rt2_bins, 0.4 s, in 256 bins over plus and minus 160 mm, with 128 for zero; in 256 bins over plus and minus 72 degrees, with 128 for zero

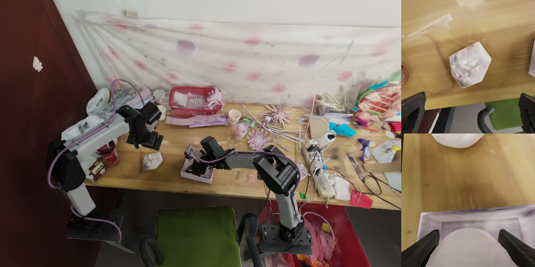R 279 25 49, 6 74 -67, 97 -21 -15, 55. L 300 204 184, 16 -3 -99, -19 -98 0, 89. Camera -184 -32 997, 57 1 -82, 6 -100 3

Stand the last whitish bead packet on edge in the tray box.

0 124 118 144 124 132 128 100 138 114 96 144 148 82 0
